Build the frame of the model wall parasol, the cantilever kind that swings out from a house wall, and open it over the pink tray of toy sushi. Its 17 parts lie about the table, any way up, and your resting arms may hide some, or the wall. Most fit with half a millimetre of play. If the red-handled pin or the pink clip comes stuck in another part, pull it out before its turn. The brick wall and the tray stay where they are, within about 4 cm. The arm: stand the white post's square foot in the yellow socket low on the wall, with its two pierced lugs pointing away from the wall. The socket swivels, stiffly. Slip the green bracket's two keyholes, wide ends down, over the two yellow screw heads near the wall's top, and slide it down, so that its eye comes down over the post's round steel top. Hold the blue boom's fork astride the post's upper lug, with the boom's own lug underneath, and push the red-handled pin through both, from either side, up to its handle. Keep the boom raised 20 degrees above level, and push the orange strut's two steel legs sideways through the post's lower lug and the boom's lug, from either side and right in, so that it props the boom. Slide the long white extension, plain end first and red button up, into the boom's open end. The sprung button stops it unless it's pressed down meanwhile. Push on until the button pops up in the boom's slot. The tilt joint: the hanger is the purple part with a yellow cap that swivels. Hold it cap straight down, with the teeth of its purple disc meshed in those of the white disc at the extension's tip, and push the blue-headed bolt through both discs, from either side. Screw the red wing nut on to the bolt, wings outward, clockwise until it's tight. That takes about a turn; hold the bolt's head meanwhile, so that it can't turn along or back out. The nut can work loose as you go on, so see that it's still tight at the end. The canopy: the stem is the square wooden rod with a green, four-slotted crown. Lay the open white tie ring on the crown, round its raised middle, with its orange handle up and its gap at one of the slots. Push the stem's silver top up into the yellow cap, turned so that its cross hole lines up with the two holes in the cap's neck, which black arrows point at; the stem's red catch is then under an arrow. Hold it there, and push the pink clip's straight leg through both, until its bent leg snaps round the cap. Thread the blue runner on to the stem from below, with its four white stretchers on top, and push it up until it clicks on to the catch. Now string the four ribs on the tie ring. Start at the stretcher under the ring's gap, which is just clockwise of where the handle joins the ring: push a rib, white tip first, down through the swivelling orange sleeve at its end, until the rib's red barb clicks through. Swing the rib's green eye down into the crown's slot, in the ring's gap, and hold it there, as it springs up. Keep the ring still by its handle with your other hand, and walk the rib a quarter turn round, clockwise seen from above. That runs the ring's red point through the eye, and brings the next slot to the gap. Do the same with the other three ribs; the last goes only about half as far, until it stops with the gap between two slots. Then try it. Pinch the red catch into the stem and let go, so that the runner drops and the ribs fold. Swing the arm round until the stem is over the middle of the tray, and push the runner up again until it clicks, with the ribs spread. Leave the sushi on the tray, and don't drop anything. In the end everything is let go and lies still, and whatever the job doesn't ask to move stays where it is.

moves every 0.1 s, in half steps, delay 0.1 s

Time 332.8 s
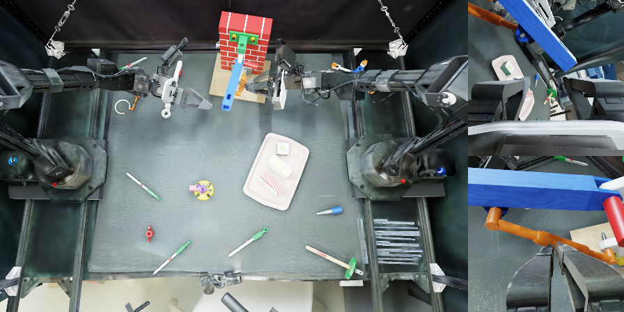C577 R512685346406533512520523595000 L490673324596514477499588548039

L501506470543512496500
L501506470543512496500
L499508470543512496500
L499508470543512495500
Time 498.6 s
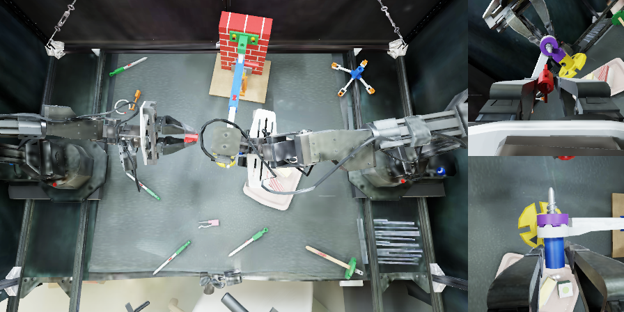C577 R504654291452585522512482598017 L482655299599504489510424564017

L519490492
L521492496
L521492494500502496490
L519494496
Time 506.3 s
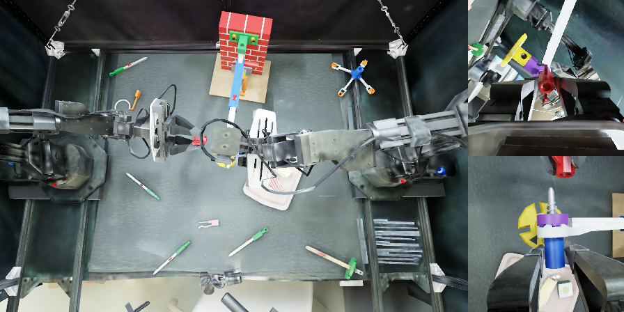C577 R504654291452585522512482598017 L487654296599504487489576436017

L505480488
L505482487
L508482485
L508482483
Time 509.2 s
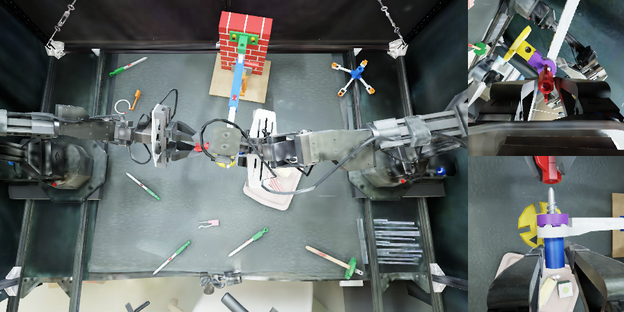C577 R504654291452585522512482598017 L488654292599506486486577437017

L506496497500502502490
L508500499
L508500501
L506498501
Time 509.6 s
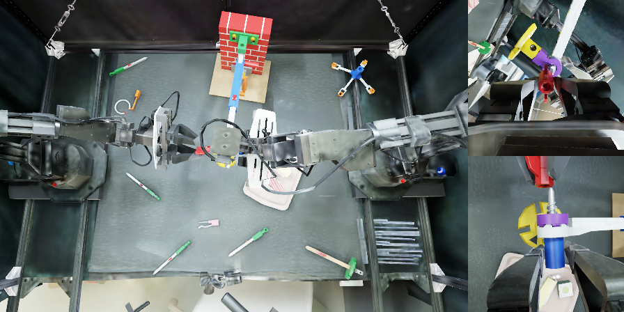C577 R504654291452585522512482598017 L489655291599508485484577438017

L504492502
L506492501
L510490501
L512492501
L514490501
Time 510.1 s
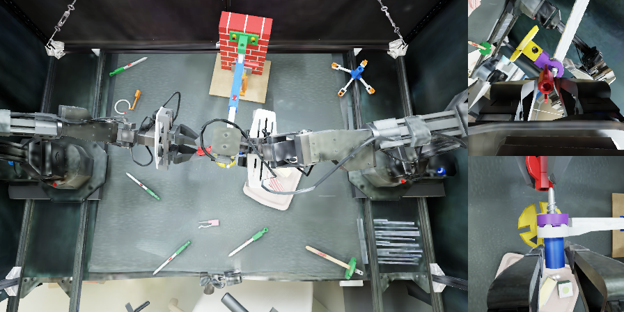C577 R505654291452585522512482598017 L490656291598509485484577438017

L512490501
L500500500500500500490
L500500500
L498498500
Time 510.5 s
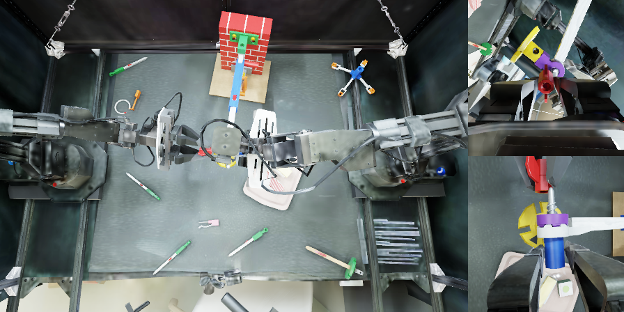C577 R505654291453585522512482598017 L490656291598509485484577438017

L496498500
hold
L492500503
L489498507500498500490
L485500512500496500490
L489494511
L495488513500496498490
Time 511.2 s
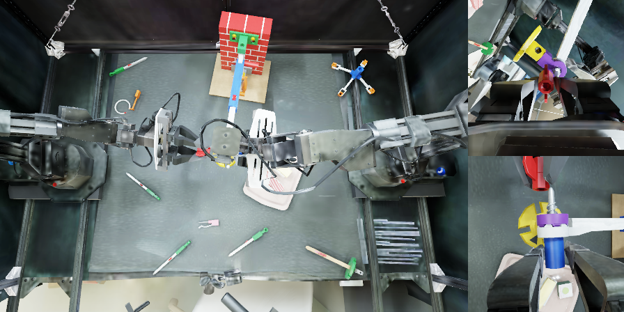C577 R504654291452585522512481598017 L488656290598509485484577438017

L501482512500496496490
L503482512499496494490
L501478508499498494490
L501476506501500494490
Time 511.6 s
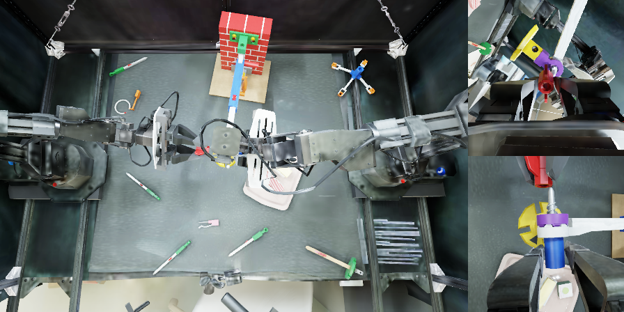C577 R504654291452585522512481598017 L488655291599507485485577438017

L501480506
L503482508
L501486510
L501492512498496496490
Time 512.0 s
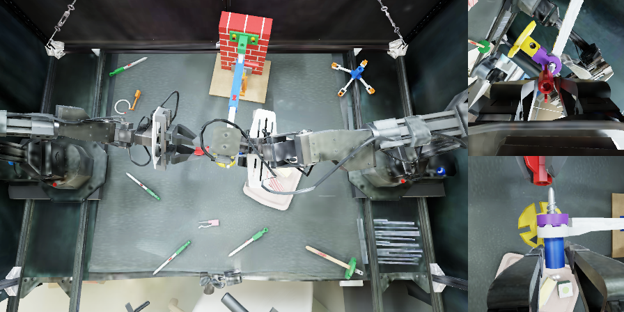C577 R504654291452585522512482598017 L488654290599507484485577438017

L501492512498496496490
L501492510
L501496508
L501498508
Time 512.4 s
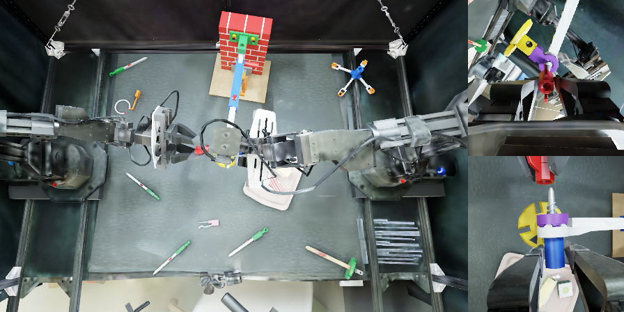C577 R504654291452585522512482598017 L488653291599505485487577438017

L499498510
L499498508
L499498510
L499498510
L499498508
L499498508
L501498510
L499496510
L499498508
L499498510
L499500508
L499498508
L499498508
L499498510
L499500508
L499498508
L499498508
L499498508
L499498508
L499500508
L499498508
L503494512
L504490517500496498490
L506486521498496496490
L506486517
L505486513
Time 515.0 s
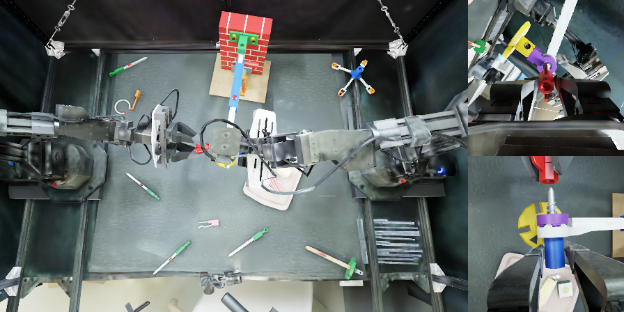C577 R504654291452585522512482598017 L489653292599504486488577438017

L501492506
L498496502500498500490
L496500502
hold
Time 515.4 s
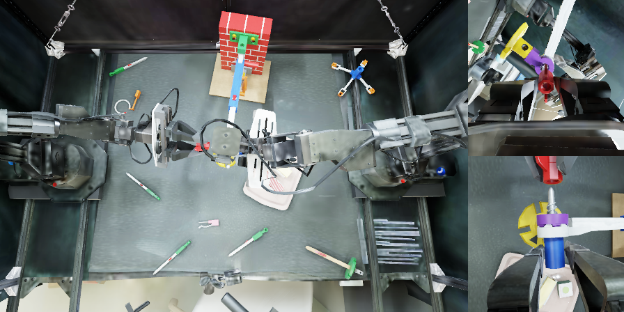C577 R504654291452585522512482598017 L489653293599505487488577438017

hold
hold
L498496498
hold
hold
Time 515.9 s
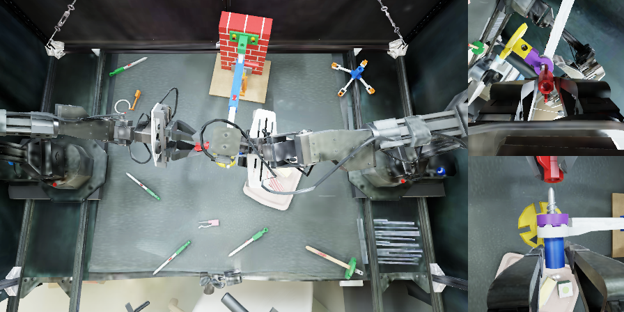C577 R504654291452585522512482598017 L488653293599504487488577438017

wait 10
L502498496500502500490
L507494493
L511492489498504500490
L509492491
L508494499
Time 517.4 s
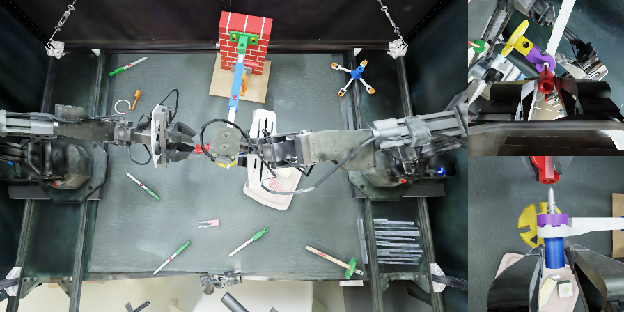C577 R504654291452585522512482598017 L489652291599505485487577438017

L506496501
L506496503
L510494503
L512496501
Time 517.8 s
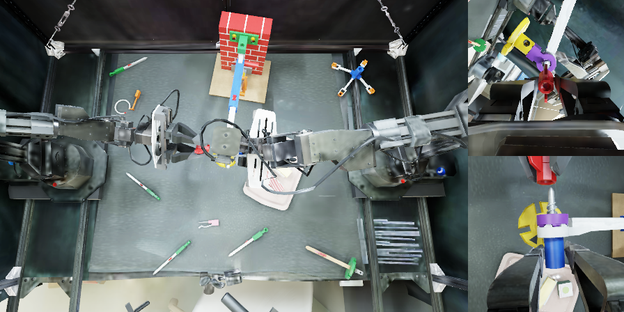C577 R504654291452585522512482598017 L489652291599505485487577438017

L514494501
L514494501
L514494499
L500500500
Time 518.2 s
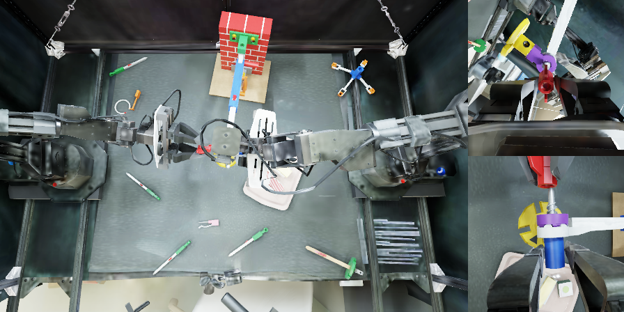C577 R505655291453585522512482598017 L490653291599505485486577438017

L500500500500500500490
L498500500
hold
hold
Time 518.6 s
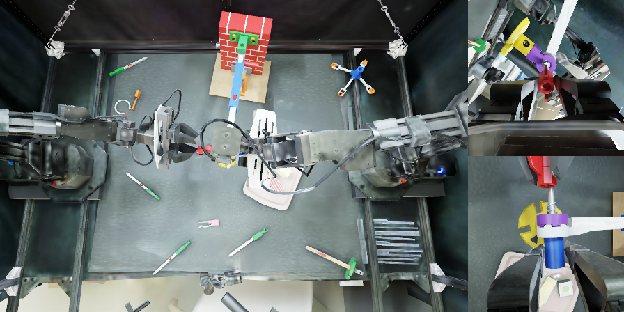C577 R505654291452585522512482598017 L490652291599505485486577438017

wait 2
L501504506
L501504512
L500506516
L502502514
L503496512
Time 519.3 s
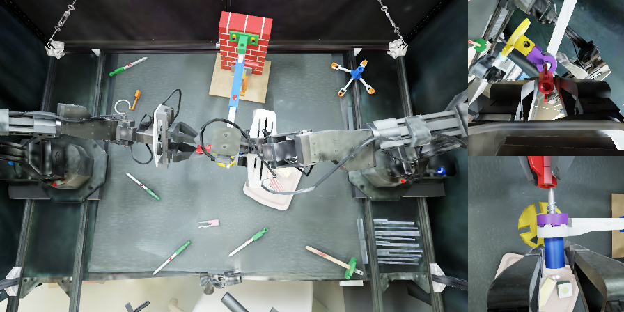C577 R504654291452585522512481597017 L489653291599505484486578438017

L504492504
L504490500
L502492498
L503496494
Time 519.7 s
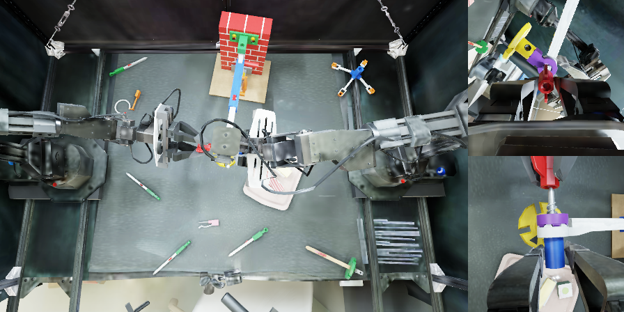C577 R504654291452585522512481598017 L489653292599506485486577438017

L504500496
L502508498
L503510506
L503510512
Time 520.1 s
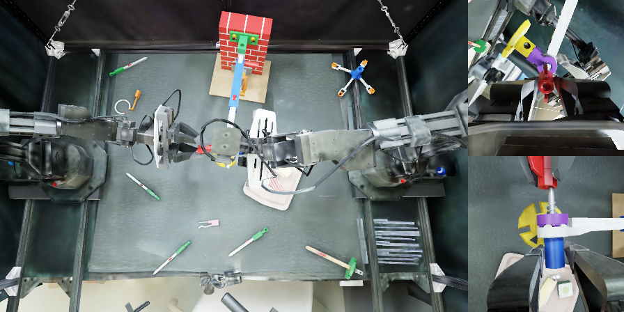C577 R504654291452585522512482598017 L490653291599505484486577438017

L504502515
L504498517
L504490515
L505484511
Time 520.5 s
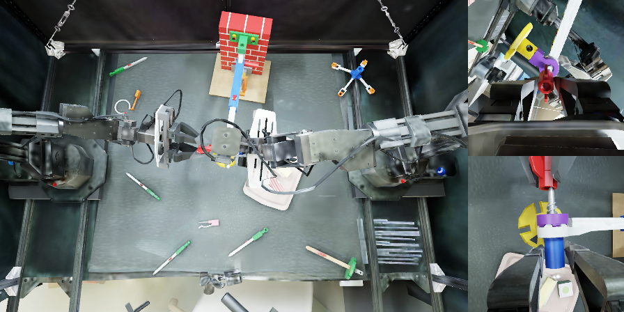C577 R504654291452585522512482598017 L490654292598506484485577438017

L506482505
L504486498
L506492497
L507494495
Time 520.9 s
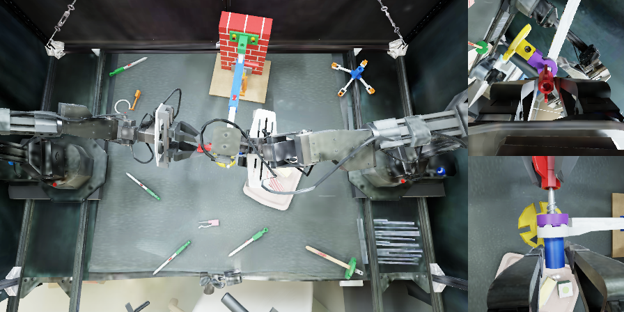C577 R504654291452585522512482598017 L490654292599506485485577438017

L508498497
L510500501
L512498503
L512494505
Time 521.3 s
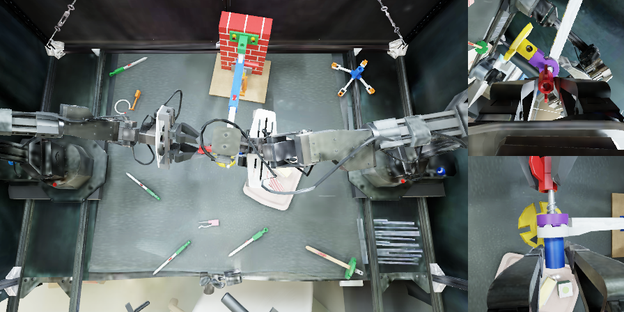C577 R505654291452585522512482598017 L491654291599506485486577438017

L513494505
L513490505
L516492502
L518494502
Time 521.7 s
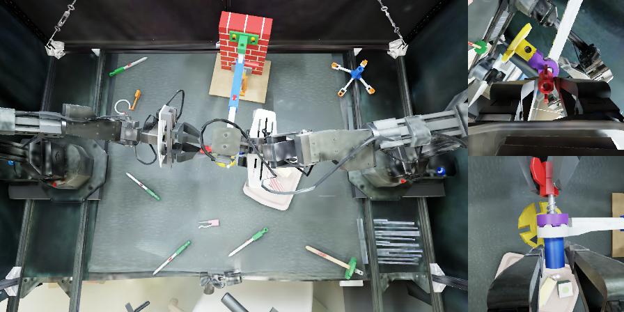C577 R505654291452585522512482598017 L492654291599506485486577438017

L520494500
L522494500
L518492500
L518492500
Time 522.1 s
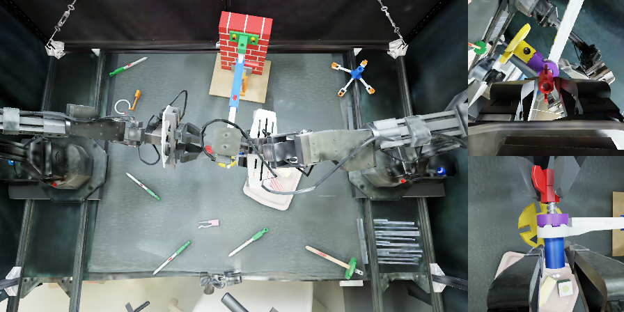C577 R505655291453586522512482598017 L494654291599506484485577438017

R496498502 L500500500500500500490
R494496499 L500500500
R492500501 L498502500
R494500503
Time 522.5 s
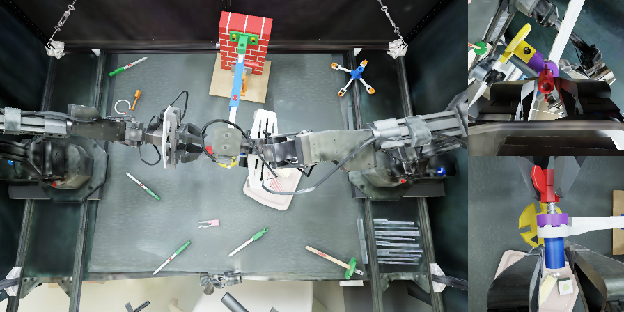C577 R505655291453586522512482598017 L494654291599506484485577438017

R494500501
R494498501
R496498502
R496498502 L498498504
R496498502 L495494506
R496498502 L495492508
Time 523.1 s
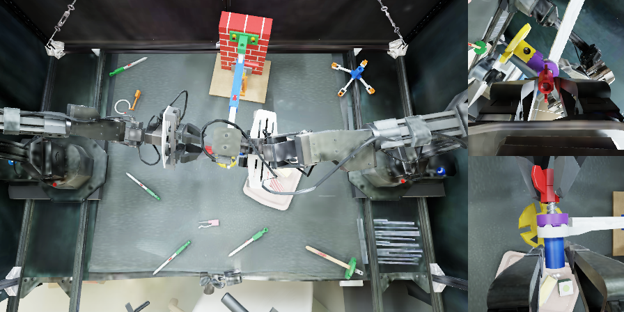C577 R505654291452585522512482598017 L493654291599506484485577438017

L497494506
L500496500
L500500498
L500504498
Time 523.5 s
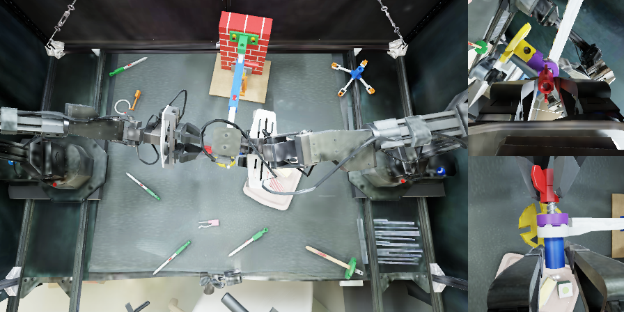C577 R504654291452585522512481598017 L493654291599506484485577438017

L500508502
L502510504
L501508508
L503508512
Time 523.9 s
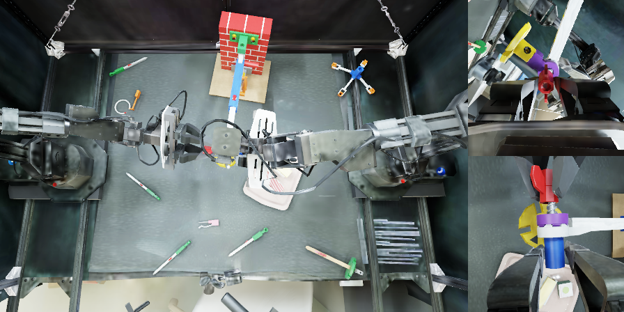C577 R505654291452585522512482598017 L493654291599505484486577438017

L503502512
L504496515
L505494511
L505490509
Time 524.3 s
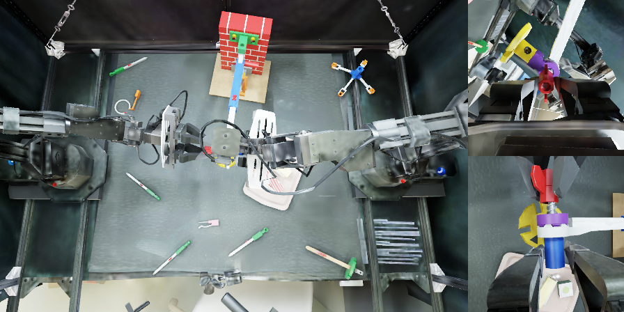C577 R504655291452585522512482598017 L493654291598506483484577438017

L504490504
L504492498
L504496498
L504500498
